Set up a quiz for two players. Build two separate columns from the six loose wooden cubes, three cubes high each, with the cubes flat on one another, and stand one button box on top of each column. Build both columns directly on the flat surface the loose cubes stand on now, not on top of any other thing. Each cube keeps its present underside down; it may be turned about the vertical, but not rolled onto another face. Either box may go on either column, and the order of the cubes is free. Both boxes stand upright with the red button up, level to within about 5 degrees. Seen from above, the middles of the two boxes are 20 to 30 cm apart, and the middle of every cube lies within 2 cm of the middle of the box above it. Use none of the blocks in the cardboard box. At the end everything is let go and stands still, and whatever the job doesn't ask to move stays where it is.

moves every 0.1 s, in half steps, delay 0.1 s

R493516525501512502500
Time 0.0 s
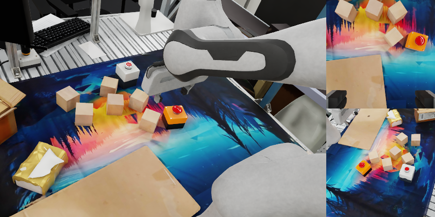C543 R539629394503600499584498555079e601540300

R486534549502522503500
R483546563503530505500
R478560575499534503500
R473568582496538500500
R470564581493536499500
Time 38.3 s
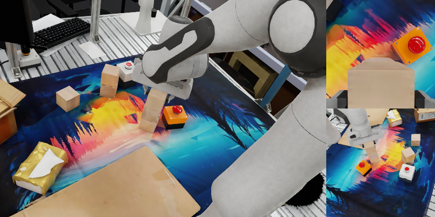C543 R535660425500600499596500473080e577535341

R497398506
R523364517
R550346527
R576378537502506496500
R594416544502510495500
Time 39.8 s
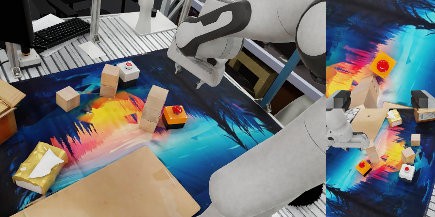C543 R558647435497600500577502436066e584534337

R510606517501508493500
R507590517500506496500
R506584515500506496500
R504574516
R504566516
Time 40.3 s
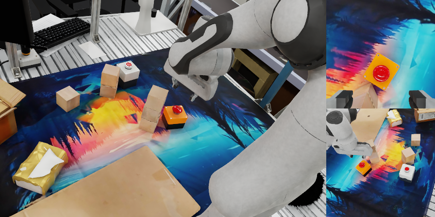C543 R559660436499600500576501435065e580536346

R503560514
R501554513
R500546512
R500542512
R497538511
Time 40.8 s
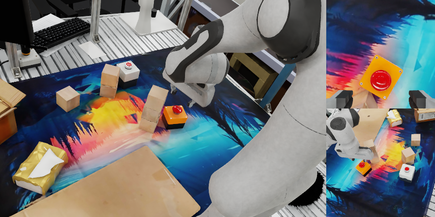C543 R560668436500600500574500433065e577538352

R497538511
R497538511
R499536510
R499530510
R499526510
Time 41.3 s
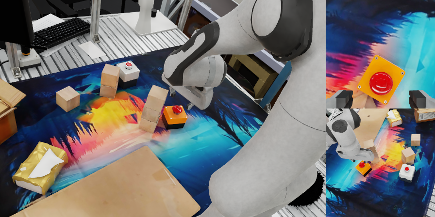C543 R560671436500600500574500433065e576539354

R499522510
R498520513
R498518513
R497518511
R499520510
R499520510
R499520510
R499520510
R499520510
R500518512
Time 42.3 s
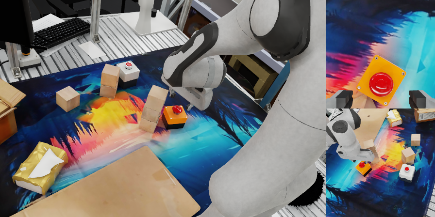C543 R559672436500600500575500433065e575539355

R501514511
R501506511
R500500512
R499496510
R498496508
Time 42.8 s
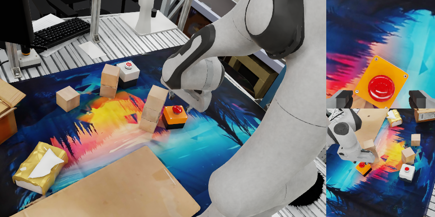C543 R559674436500600500575500434065e574540357

R499496507
R499496507
R499496507
R499496507
R499498507
R500498504
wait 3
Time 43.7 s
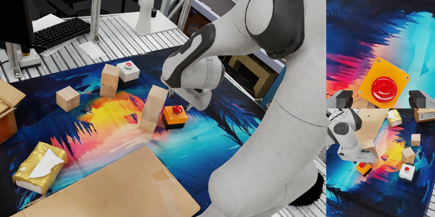C543 R559673438500600501575500434065e574540357

R501522493
R502540487
R503550489
R502554492
R503544494
R502534496
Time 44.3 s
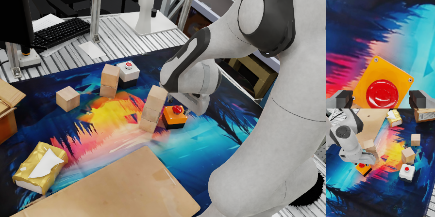C543 R559681436500600499575499434065e573543361

R502518499503500501495
R501506502503500501495
R499500503503500501489
hold
R498498501503498501489
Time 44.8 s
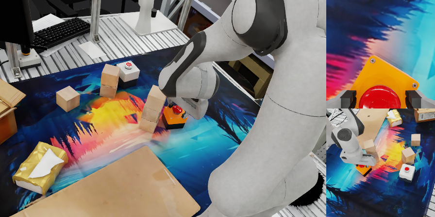C543 R560683436500600499575499434052e571544364

hold
R498498501501500502494
hold
R501498502502500499489
R501498502502500499494
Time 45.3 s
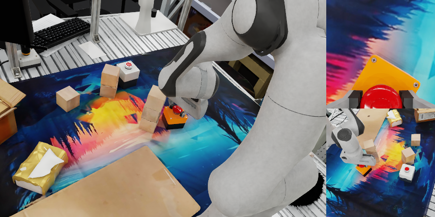C543 R559683436500600499575499434041e572544364

R501498502502500499489
R501498502502500499494
R501498502502500499494
R501450502502500499494
R501400502502500499504
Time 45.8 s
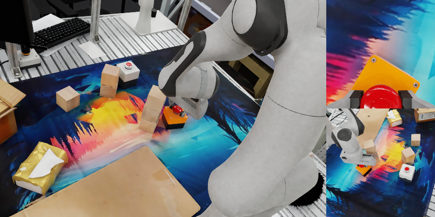C543 R559683436500600499575499434040e572544363

R502352499
R501316493
R501348486
R502348478
R503354477
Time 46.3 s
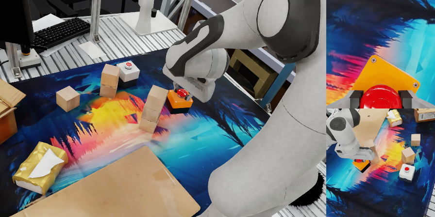C543 R559662439499600500576501435040e578538350

R505346476500500496500
R505334481500496496500
R505348484500480496500
R505368484502466495500
R501392481502454495500
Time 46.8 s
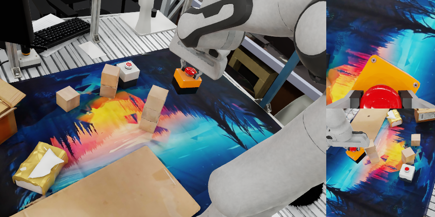C543 R558636438498600499579501439040e585534334

R496408481502448495500
R479428475500444496500
R464442470500444496500
R451468466501442493500
R443488463501442493500
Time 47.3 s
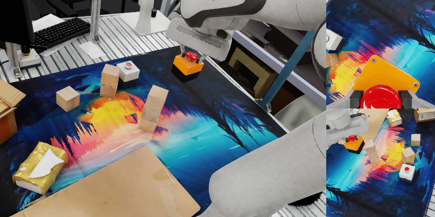C543 R553623436497600500595503468040e588534327

R442508462501442493500
R443520461501444493500
R447532463502444495500
R453540469502448495500
R468534479502460496500
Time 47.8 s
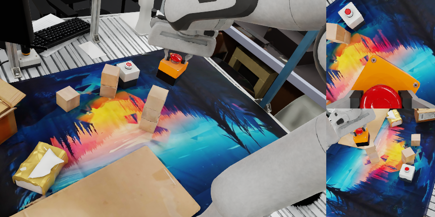C543 R541625431498600499600502504040e587534328

R479536487502472496500
R489536493502482496500
R494534494503486498500
R496532493503488498500
R496526493503490498500
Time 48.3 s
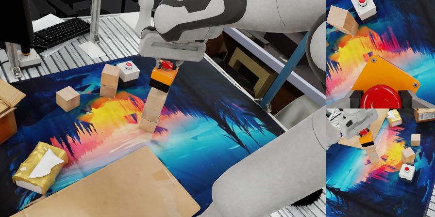C543 R536632429499600498598501520040e585534331

R495522491503492498500
R495518491503494498500
R495518491503494498500
R495518491503494498500
R498514492503494498500
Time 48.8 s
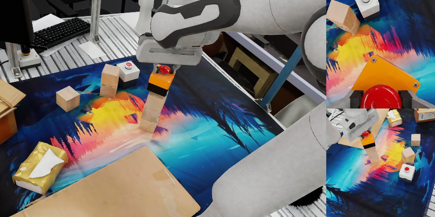C543 R535636429499600499597501523040e584534332

R501508493
R501504493
R502500495
R502500495
R502500495
R501500493
R501500493
R503500494
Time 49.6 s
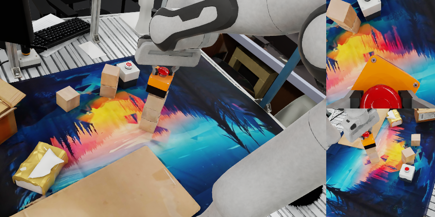C543 R534637428499600499597501525040e583534333

R503498494
R504498495
R504498495
R504498495
R504498495
R504498495
R504498495
R504498495
R504496495
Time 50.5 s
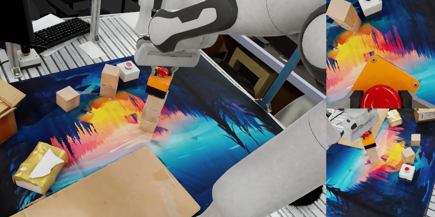C543 R534638428500600500597500526040e583534333

R505496497
R505494497
R502494496
R502494496
R502494496
R502494496
R502494496
R502502496
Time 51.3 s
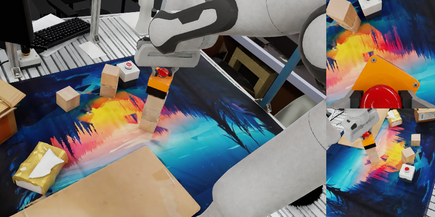C543 R535638428500600500596500527040e583534333

R502514496
R501514497
R499512498
R498500501499502498540
R498492504499502498540
